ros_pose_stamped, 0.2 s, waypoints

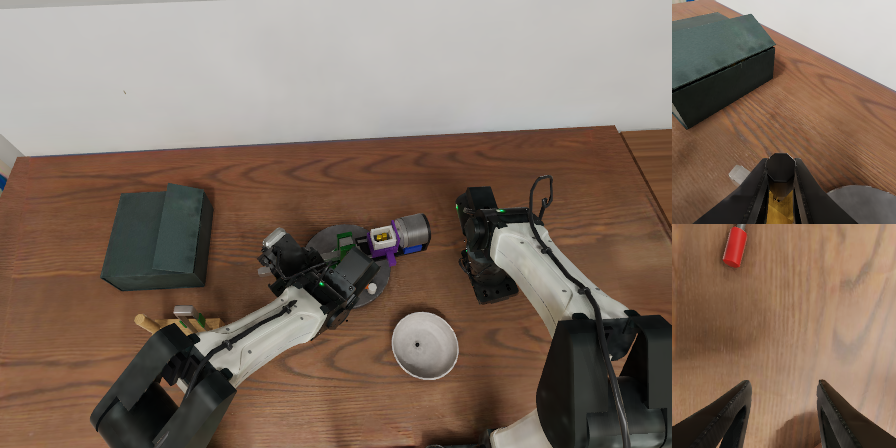R 294 -309 99, -3 -35 -94, -99 -10 7, 41. L 369 92 138, 74 54 -41, 63 -77 11, 15. Camera 55 -3 819, 48 -3 -88, -6 -100 -1
right_pose: {position: {x: 0.2938, y: -0.3090, z: 0.0993}, orientation: {x: 0.733, y: -0.656, z: 0.105, w: 0.142}}
right_gripper: {position: 0.0410}
left_pose: {position: {x: 0.3690, y: 0.0920, z: 0.1381}, orientation: {x: -0.781, y: -0.309, z: -0.525, w: 0.137}}
left_gripper: {position: 0.0150}

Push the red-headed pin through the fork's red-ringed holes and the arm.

right_pose: {position: {x: 0.3386, y: -0.3431, z: 0.1042}, orientation: {x: 0.673, y: -0.703, z: 0.159, w: 0.166}}
right_gripper: {position: 0.0424}
left_pose: {position: {x: 0.3681, y: 0.0926, z: 0.1215}, orientation: {x: -0.785, y: -0.304, z: -0.518, w: 0.151}}
left_gripper: {position: 0.0000}
